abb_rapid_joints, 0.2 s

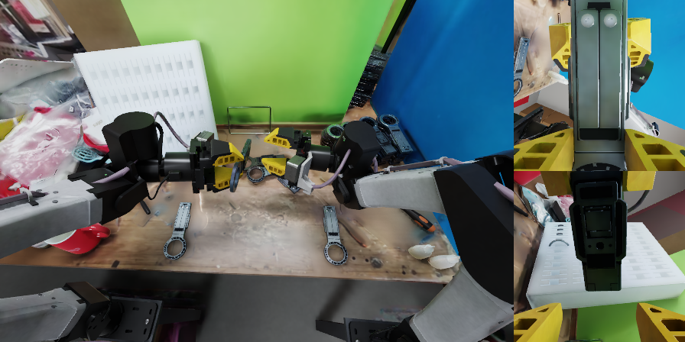R joints 21 110 48 63 -64 -64, 346 -19 193, 10 100 2, 41 -6 91, 48. L joints -24 79 40 21 52 -96, 280 41 226, 21 -96 -19, 36 -10 93, 32. Camera 38 -25 587, 54 6 -84, 8 -100 -2
T_ROB_R: MoveAbsJ [20.5,109.8,47.9,63.2,-63.6,-64.3], vmax, fine, tool0;
T_ROB_R: g_MoveTo 48.1;
T_ROB_L: MoveAbsJ [-24.3,78.7,39.9,21.3,52.4,-95.5], vmax, fine, tool0;
T_ROB_L: g_MoveTo 31.7;

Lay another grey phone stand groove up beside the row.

T_ROB_R: MoveAbsJ [21.2,88.7,35.6,46.9,-41.9,-52.8], vmax, fine, tool0;
T_ROB_R: g_MoveTo 57.6;
T_ROB_L: MoveAbsJ [-25.8,71.5,40.6,0.5,42.3,-84.3], vmax, fine, tool0;
T_ROB_L: g_MoveTo 0.0;
